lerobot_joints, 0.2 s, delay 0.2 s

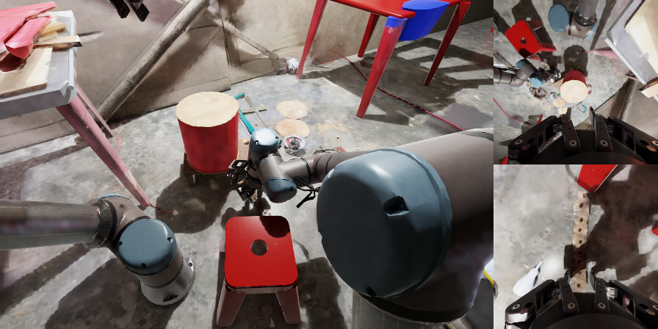R joints 131 -64 109 -142 -88 -15, 354 195 13, 8 11 -99, -84 55 0, 47. L joints 79 -126 79 -71 -84 -10, 260 418 601, 47 0 -88, 0 100 0, 40. Camera -123 6 733, 62 28 -73, 42 -91 0
{"right_j1.pos": 131.3, "right_j2.pos": -63.5, "right_j3.pos": 108.6, "right_j4.pos": -142.2, "right_j5.pos": -87.9, "right_j6.pos": -14.5, "right_grip.pos": 53, "left_j1.pos": 78.6, "left_j2.pos": -125.8, "left_j3.pos": 79.4, "left_j4.pos": -70.6, "left_j5.pos": -84.5, "left_j6.pos": -9.5, "left_grip.pos": 46}

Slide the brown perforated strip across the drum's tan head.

{"right_j1.pos": 131.3, "right_j2.pos": -63.3, "right_j3.pos": 108.7, "right_j4.pos": -142.6, "right_j5.pos": -87.9, "right_j6.pos": -14.5, "right_grip.pos": 53, "left_j1.pos": 78.6, "left_j2.pos": -125.8, "left_j3.pos": 79.4, "left_j4.pos": -70.6, "left_j5.pos": -84.5, "left_j6.pos": -9.5, "left_grip.pos": 46}
